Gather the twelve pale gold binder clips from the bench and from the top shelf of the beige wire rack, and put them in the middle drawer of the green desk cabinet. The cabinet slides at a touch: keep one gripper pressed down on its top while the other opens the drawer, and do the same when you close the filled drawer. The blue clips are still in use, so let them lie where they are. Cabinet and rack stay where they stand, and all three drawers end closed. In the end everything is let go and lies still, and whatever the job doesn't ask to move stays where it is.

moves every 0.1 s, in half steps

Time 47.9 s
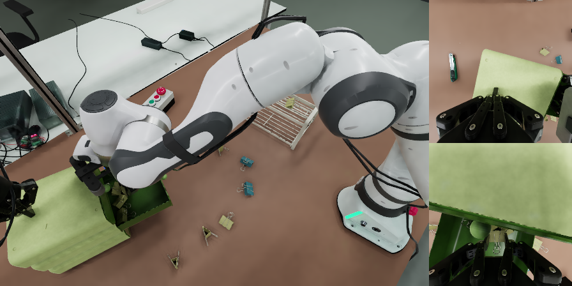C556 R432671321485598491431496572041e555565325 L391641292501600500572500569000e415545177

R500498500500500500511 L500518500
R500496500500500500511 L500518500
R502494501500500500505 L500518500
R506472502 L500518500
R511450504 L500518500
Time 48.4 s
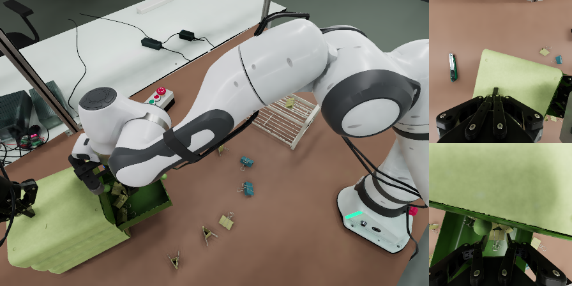C556 R433667322485598492431495572052e557562324 L391641292501600500572500569000e415545177

R540426500501496498508 L500518500
R566418494503492497508 L500518500
R600434481504488495507 L500518500
R618454475504486495500 L500518500
R628484470504484495500 L500518500
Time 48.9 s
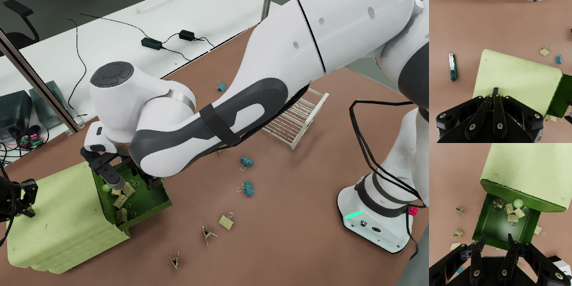C556 R455651318490599494424496565060e574544322 L391641292501600500572500569000e415545177

R625494471503482497500 L500518500
R627506467504480495500 L500518500
R627512467504482495500 L500518500
R623522466504482495500 L500518500
R620530467503482497500 L500518500
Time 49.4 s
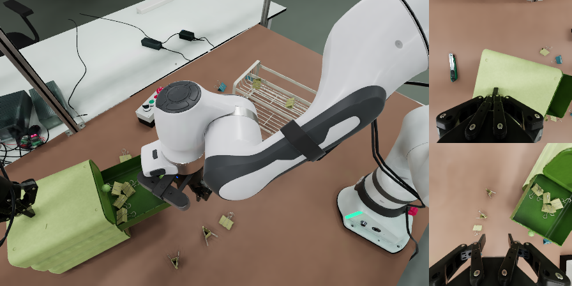C556 R488654310496600498414498551060e595532316 L391641292501600500572500569000e415545177

R612548468503482497500 L500518500
R605562470501484496500 L500520500
R577578477501488496500 L500520500
R552582485501490498500 L500520500
R524578492500494500500 L500518500
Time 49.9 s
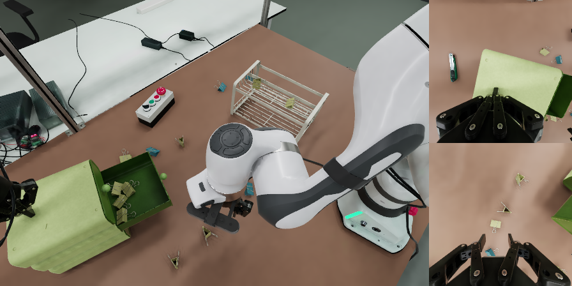C556 R510671304501600500408501540060e601530313 L391641292501600500572500569000e415545177

R510572495 L500518500
R498552499 L500518500
R496538501 L500518500
R494516500 L500518500
R496506501 L500518500
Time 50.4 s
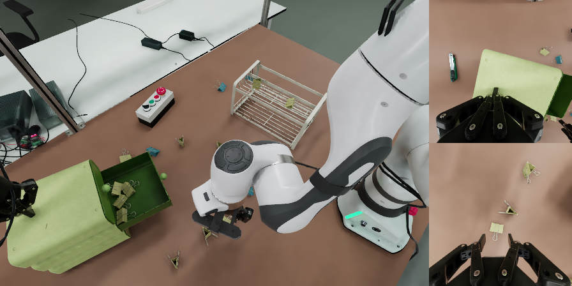C556 R511682304500600500408500540060e593533315 L391641292501600500572500569000e415545177

R496500501 L500518500
L500518500
L500516500
L500516500
L500516500
L500516500
L500518500
R499500496500512500500 L500518500
R503500492500524500500 L500518500
R503500491500528500500 L500518500
R505500491500528500500 L500518500
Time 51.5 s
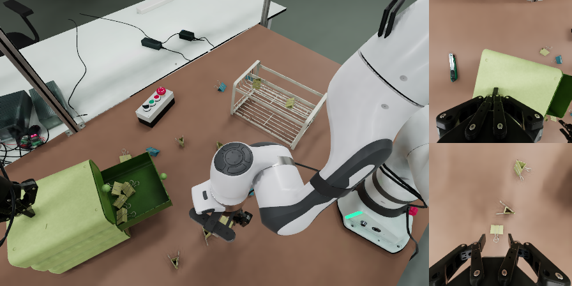C556 R511682302500600500416500554060e592533315 L391641292501600500572500569000e415545177

R503514497500516500500 L500518500
R503530497 L500518500
R500542500 L500518500
R499542502 L500518500
R497530501 L500520500
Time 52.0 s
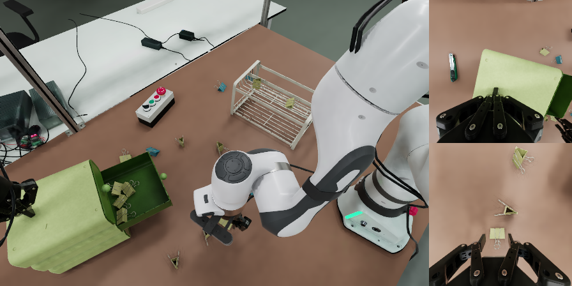C556 R511690302500600500418500558060e586536316 L391641292501600500572500569000e415545177

R498524499 L500520500
R498516499 L500520500
R500512500 L500518500
R500506500500500500460 L500518500
R500502500500500500460 L500518500
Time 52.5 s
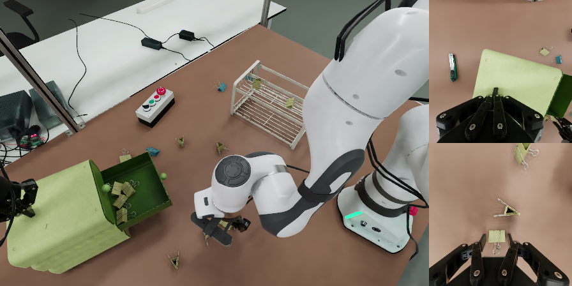C556 R511693302500600500418500558052e583537316 L391641292501600500572500569000e415545177

R500500500500500500460 L500518500
R500498500500500500460 L500518500
R500500500500500500460 L500518500
R500500500500500500460 L500518500
R500500500500500500460 L500518500
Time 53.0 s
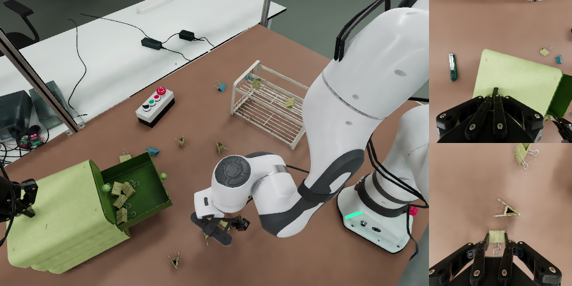C556 R511693302500600500418500558041e584537316 L391641292501600500572500569000e415545177

L500516500
L500516500
L500516500
L500518500
R490476503500504500490 L500518500
R483452505499506502490 L500518500
R457418514495518502490 L500518500
R438404518490526503490 L500518500
R415402524486534503490 L500518500
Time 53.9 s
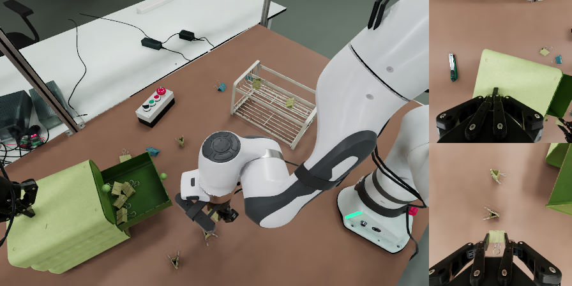C556 R500677306496600496429500570041e590534316 L391641292501600500572500569000e415545177

R410404525484538503490 L500518500
R406406523482540502490 L500518500
R406406525482542502490 L500518500
R400410523481544499490 L500518500
R397416524479544499490 L500518500
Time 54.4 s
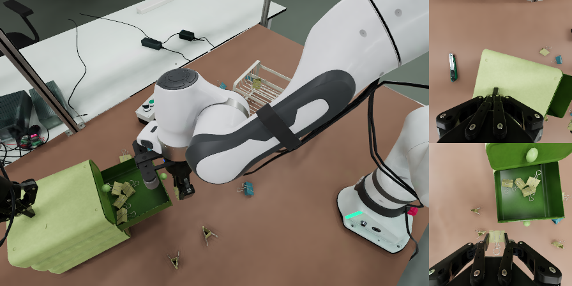C556 R475652313489598484462511592041e588535320 L391641292501600500572500569000e415545177

R384432520479542499490 L500520500
R377448515479540499490 L500520500
R382512491480536497490 L500520500
R389560477482534496490 L500518500
R425594466488522498490 L500518500
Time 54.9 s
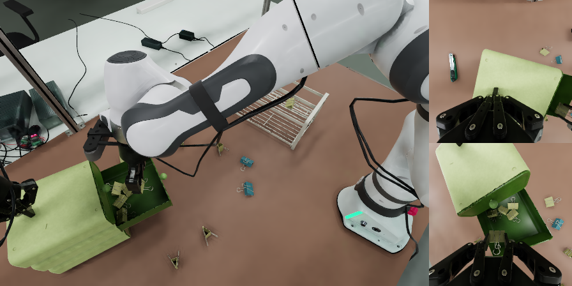C556 R447653313484595472495527596041e570547325 L391641292501600500572500569000e415545177

R450588467492514499490 L500518500
R478562477496506501490 L500518500
R485546484 L500518500
R490532486 L500518500
R493524489 L500518500
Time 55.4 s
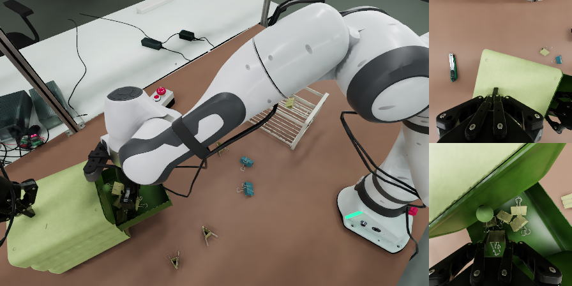C556 R441668308483594471499529596041e561556325 L391641292501600500572500569000e415545177

R494516494 L500516500
R495512496 L500516500
R497506497 L500516500
L500518500
L500518500
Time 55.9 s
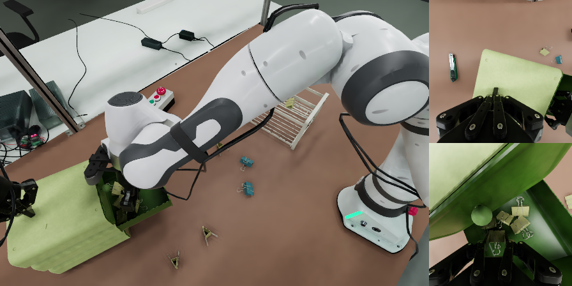C556 R441671307483594471498530596041e560558325 L391641292501600500572500569000e415545177

L500518500
L500518500
L500518500
L500518500
L500518500
R500498500500500500514 L500518500
R500496500500500500511 L500518500
R499494502500500500511 L500518500
R501494503500500500506 L500518500
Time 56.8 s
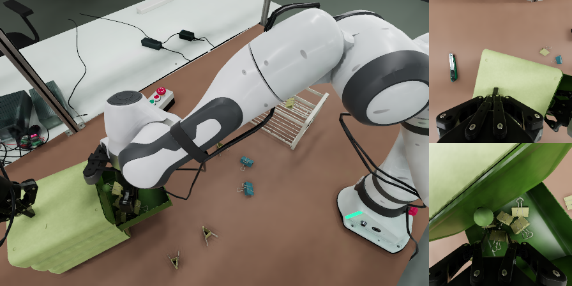C556 R441670307482594471498529596052e561557325 L391641292501600500572500569000e415545177

R509472510 L500520500
R515452516 L500520500
R542424537499502496484 L500520500
R563416550500506494484 L500518500
R591428567502508494487 L500518500
